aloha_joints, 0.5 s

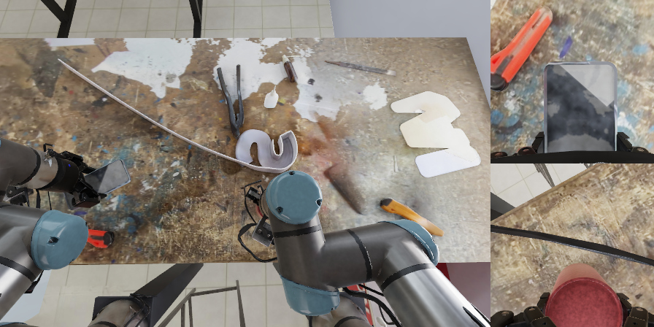R joints 99 -97 137 -130 -90 39, 322 -113 75, 0 0 -100, 49 87 0, 73. L joints 81 -95 132 -128 -90 52, 391 371 91, 0 0 -100, 88 48 0, 77. Camera 294 -38 682, 25 -1 -97, -1 -100 1
[1.410, -1.652, 2.311, -2.227, -1.568, 0.906, 0.88, 1.734, -1.687, 2.391, -2.272, -1.575, 0.676, 0.83]

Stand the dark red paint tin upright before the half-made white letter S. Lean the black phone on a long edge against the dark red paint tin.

[1.410, -1.652, 2.311, -2.227, -1.568, 0.906, 0.63, 1.732, -1.668, 2.402, -2.300, -1.575, 0.674, 0.57]
